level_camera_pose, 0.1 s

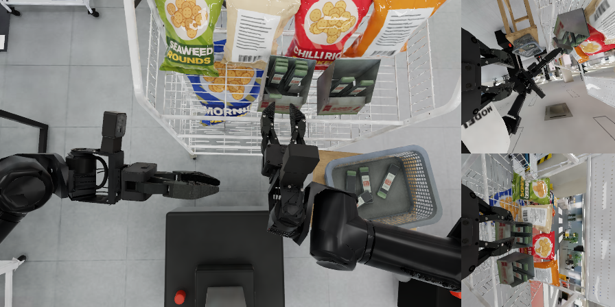R 133 566 168, 10 40 91, 99 0 -10, 36. L -16 503 -7, 100 -1 -7, -3 -96 -28, 43. Camera 697, 3 99 11, 100 -3 0
R533642292510540591599500490036 L496626248600499493497404472043

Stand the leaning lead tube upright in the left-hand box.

R531648290510533594599500490035
